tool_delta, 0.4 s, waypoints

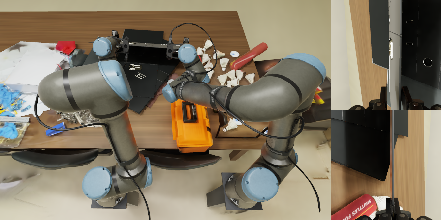R 98 783 813, 3 64 77, 8 -77 64, 3. L -274 782 862, 2 64 77, -8 76 -64, 22. Camera 993, -1 88 48, 100 1 0

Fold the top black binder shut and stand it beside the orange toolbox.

R500500500500500500497 L531502501500497500478
